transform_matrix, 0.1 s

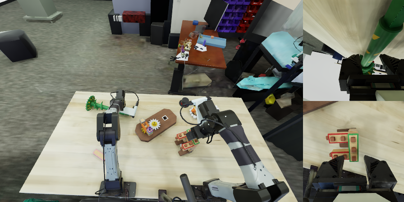R 242 -177 196, 18 6 -98, 36 -93 0, 57. L 512 404 37, 31 59 -75, -95 21 -22, 57. Camera -58 76 865, 63 1 -78, 4 -100 2
right matrix: 0.916 0.359 0.181 0.242 0.353 -0.933 0.065 -0.177 0.192 0.004 -0.981 0.196; gripper: 0.057
left matrix: -0.029 -0.951 0.307 0.512 -0.778 0.215 0.591 0.404 -0.628 -0.221 -0.746 0.037; gripper: 0.057

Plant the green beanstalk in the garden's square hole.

right matrix: 0.911 0.359 0.205 0.244 0.351 -0.933 0.073 -0.176 0.218 0.006 -0.976 0.203; gripper: 0.058
left matrix: -0.029 -0.951 0.307 0.512 -0.778 0.214 0.590 0.403 -0.627 -0.221 -0.747 0.037; gripper: 0.017
